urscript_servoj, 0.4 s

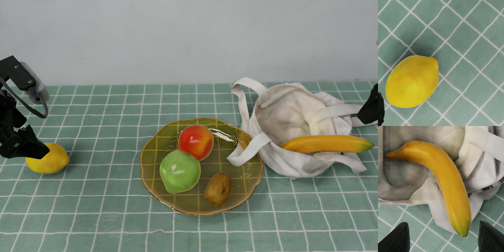R joints -13 104 -86 20 67 -50, 398 -296 170, 21 27 -94, 56 -82 -11, 51. L joints 14 97 -71 -26 58 74, 371 298 151, 26 -28 -92, -76 -65 -2, 88. Camera 1 20 546, 70 1 -72, -1 -100 -2
servoj([-0.2186, 1.8078, -1.4946, 0.3535, 1.1664, -0.8710]) # right
rq_move(126) # right
servoj([0.2364, 1.6901, -1.2435, -0.4451, 1.0161, 1.2997]) # left
rq_move(29) # left

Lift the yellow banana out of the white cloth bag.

servoj([-0.2783, 1.7929, -1.4751, 0.3947, 1.1589, -1.0486]) # right
rq_move(128) # right
rq_move(30) # left
